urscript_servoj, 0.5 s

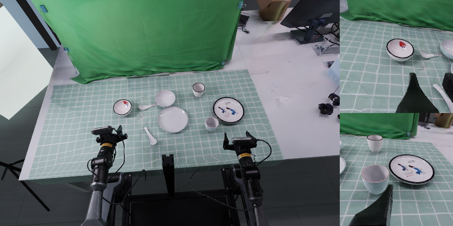R joints -2 1 -1 -12 19 3, 173 -306 142, 95 -5 -32, -2 -100 8, 99. L joints 0 30 -16 -12 16 5, 225 285 185, 90 -5 -44, 2 -99 14, 40. Camera -194 25 1022, 51 -1 -86, -6 -100 -2
servoj([-0.0266, 0.0108, -0.0129, -0.2077, 0.3234, 0.0597]) # right
rq_move(0) # right
servoj([0.0020, 0.5275, -0.2803, -0.2154, 0.2815, 0.0953]) # left
rq_move(150) # left

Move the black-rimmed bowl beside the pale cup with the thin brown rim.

servoj([0.0854, 0.9730, -0.6307, -0.2389, 0.4590, 0.0979]) # left
rq_move(152) # left
